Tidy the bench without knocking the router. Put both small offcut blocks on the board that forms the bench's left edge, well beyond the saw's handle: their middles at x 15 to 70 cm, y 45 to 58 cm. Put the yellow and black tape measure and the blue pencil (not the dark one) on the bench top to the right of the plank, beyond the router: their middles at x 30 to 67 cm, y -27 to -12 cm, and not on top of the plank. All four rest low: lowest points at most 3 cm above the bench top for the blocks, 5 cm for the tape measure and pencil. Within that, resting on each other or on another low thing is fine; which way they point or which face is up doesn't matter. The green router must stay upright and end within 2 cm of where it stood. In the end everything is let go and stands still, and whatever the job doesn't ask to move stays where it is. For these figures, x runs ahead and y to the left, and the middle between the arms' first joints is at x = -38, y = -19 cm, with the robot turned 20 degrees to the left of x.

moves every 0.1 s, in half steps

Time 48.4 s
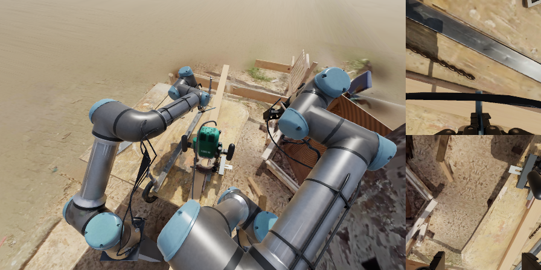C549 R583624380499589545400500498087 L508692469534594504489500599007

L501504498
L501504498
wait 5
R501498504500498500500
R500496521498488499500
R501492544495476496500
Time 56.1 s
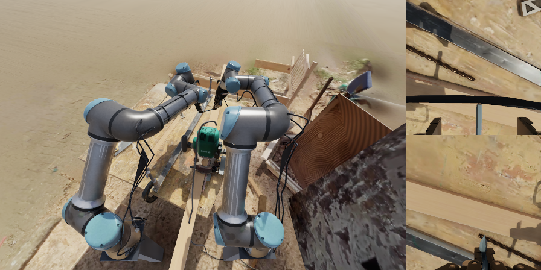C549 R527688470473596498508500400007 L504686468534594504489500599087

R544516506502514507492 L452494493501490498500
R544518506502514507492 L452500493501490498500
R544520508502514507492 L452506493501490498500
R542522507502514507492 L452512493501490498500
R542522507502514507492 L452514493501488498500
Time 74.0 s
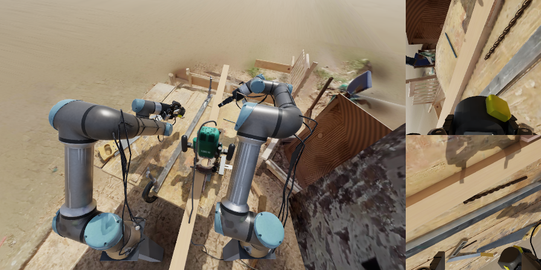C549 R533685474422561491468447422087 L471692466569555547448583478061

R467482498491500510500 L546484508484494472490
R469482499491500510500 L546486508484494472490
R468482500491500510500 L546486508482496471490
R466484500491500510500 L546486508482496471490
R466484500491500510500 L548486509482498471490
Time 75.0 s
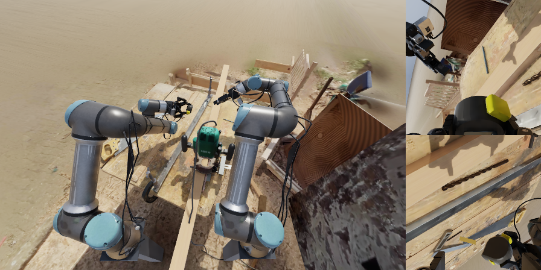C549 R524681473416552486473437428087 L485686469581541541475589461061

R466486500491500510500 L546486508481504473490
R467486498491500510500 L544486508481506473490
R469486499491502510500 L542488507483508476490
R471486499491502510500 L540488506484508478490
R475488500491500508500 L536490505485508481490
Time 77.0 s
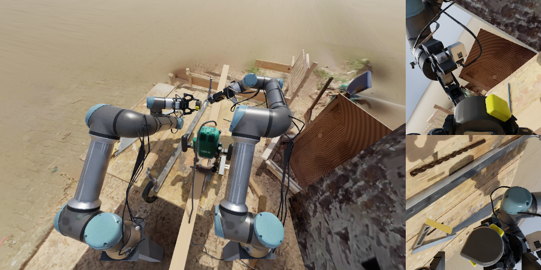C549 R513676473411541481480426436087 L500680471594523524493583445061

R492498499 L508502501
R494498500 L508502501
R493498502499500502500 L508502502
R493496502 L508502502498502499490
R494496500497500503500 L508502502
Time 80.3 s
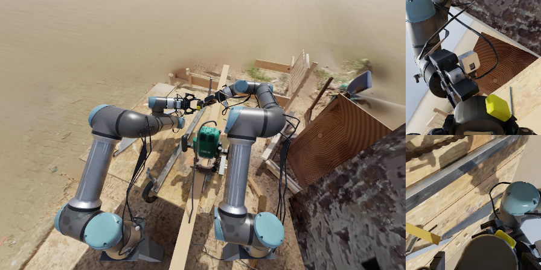C549 R500682471410539480481425437087 L503680472595522522494583444061

R494500498500500500460
R496498499500500500460
R498496499500500500460
R498496499
R498496499500500500460
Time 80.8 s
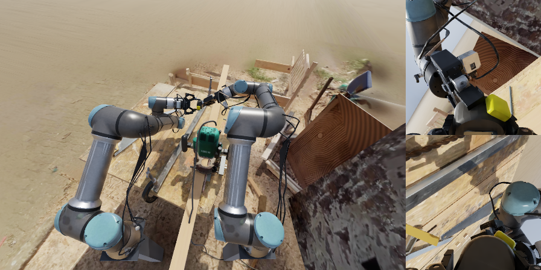C549 R499682471410539480481425437069 L502680472595522522494583444061

R500498500500500500460
R500498500500500500460
R500498500500500500460
hold
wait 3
L500500500499500502527
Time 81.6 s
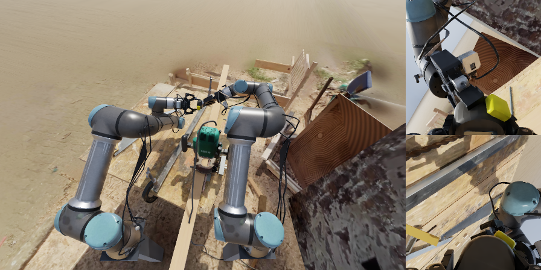C549 R499682470410539480481425437069 L502680472595522522494583444061

L498500499499500502527
L498500499499500502527
L496500499498500499527
R511496504 L486498498498500499526
R522494505 L477498495498498499512
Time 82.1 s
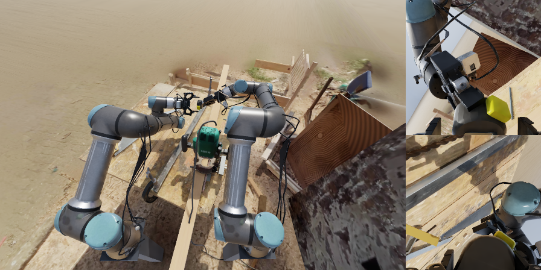C549 R499681470410539480481425437069 L502679472595522522494583444088

R533498502501500498490 L466496494
R542504501501498496490 L460494494
R547512496502496488490 L456492492
R548516494502494480490 L454492492
R549522492502492473490 L454492492
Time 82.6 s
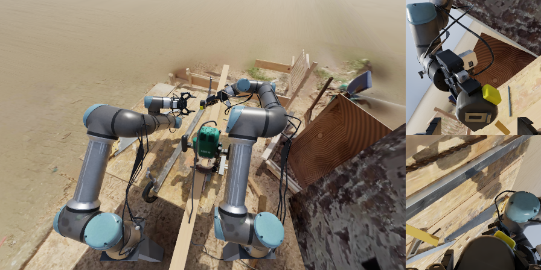C549 R505682470412543479479426436069 L497678470595522522494583444087

R547522492501492469490 L454492492
R547524492503490465490 L454492492
R547526490503490465490 L454492492
R545526489503490465490 L454492492
R543526489503490465490 L454492492
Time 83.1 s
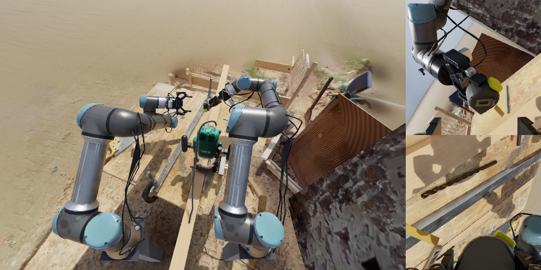C549 R512686469422557476470431434069 L490676469595522522494583444087

R543526489503490465490 L454492492
R543528489503490465490 L455492490
R543528489503490465490 L455494490
R543528489503490465490 L455494490
R543528489503490465490 L464496493
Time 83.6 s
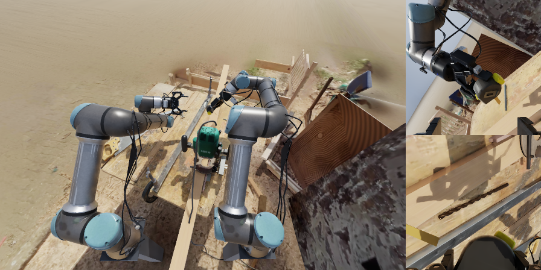C549 R518690467435570472462438432069 L484675467595522522494583444087

R543528489503490463490 L474498496
R543528489503490463490 L484500499
R543528489503490463490 L492500499
R544528487503490465490 L496502501
R544528487503490465490
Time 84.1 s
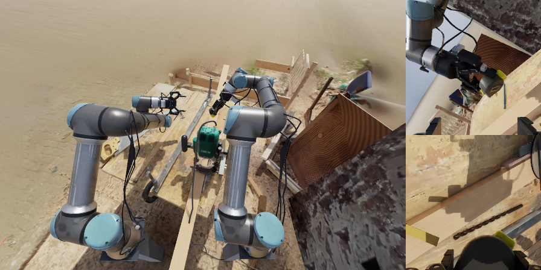C549 R524694465450582471454447429069 L481675467595522522494583444087

R544528487503490465490
R544528487503490465490
R544528487503490465490
R544528487503490465490
R544528487503488465490
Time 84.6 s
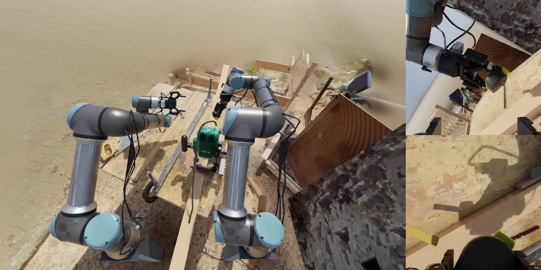C549 R531698463468590470450456425069 L481675467595522523494582444087

R544528487501488465490
R544528487501488465490
R544528487501490465490
R544528487503490465490
R543528489503490465490
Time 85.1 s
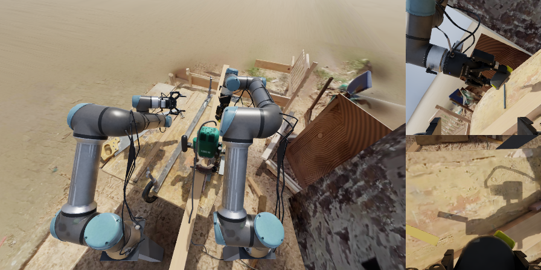C549 R537702461486594469447467422069 L481675467595522523494583444087

R543528489503490465490
R543528489503490465490
R544528487503490465490
R544526487503490465490
R542528486503490465490
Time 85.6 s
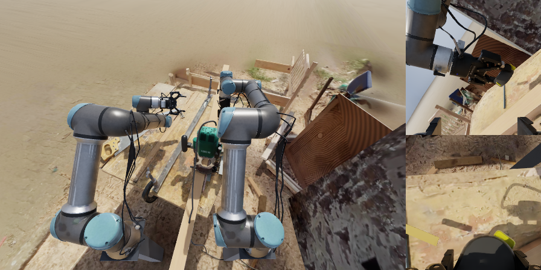C549 R543707460505595470446477419069 L481675467595522523494582444087

R542528488503490465490
R542530488503490465490
R542530488503490465490
R539532489503490463490
R537532491503490465490
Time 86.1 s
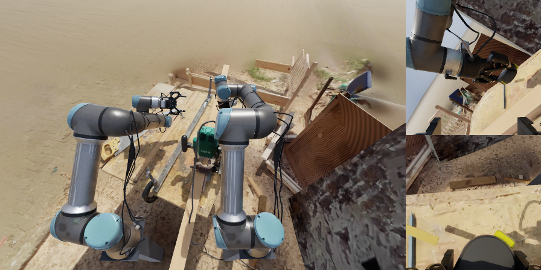C549 R549711458524593472447488416069 L481675467595522523494582444087

R528526492500492473490
R523528493500492475490
R521530492499492477490
R519530493501492477490
R516532495500494481490
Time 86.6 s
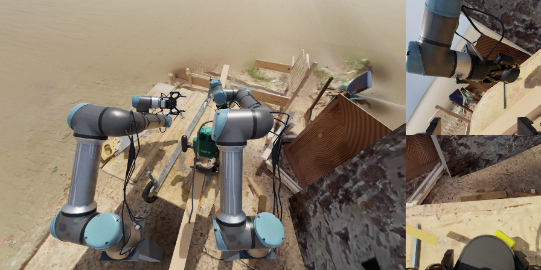C549 R553714457537589474450496414069 L481675467595522523494582444087

R514530494501496484490
R512530495500496487490
R512528495499498489490
R509528497500498494490
R508526496
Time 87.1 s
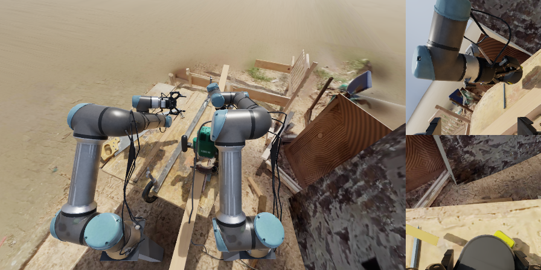C549 R555718457543587476451500413069 L481675467595522523494582444087

R505524497
R503524497
R503522499
R503520499
R503518499
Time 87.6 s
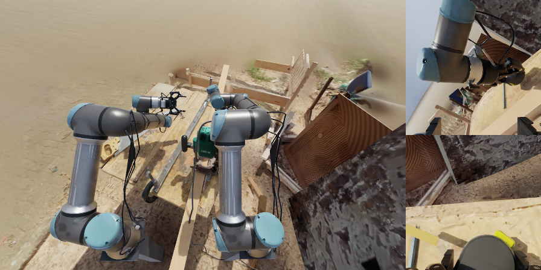C549 R555720457543587476451500413069 L481675467595522523494582444087

R503518497
R503516497
R503516497
R503516497
R503514499
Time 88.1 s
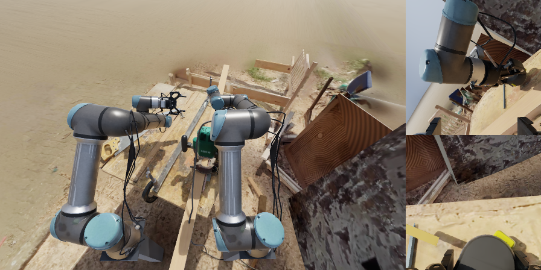C549 R555722456543587476451500413069 L481675467595522523494582444087

R503514499
R503514499
R503514499
R503514497
R503514497
